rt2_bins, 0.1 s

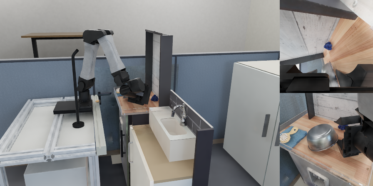R 302 -23 61, 68 63 -38, -28 -25 -93, 66. Camera 60 -1279 486, 19 93 -32, 98 -20 0

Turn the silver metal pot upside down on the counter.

0 127 127 125 118 128 134 2
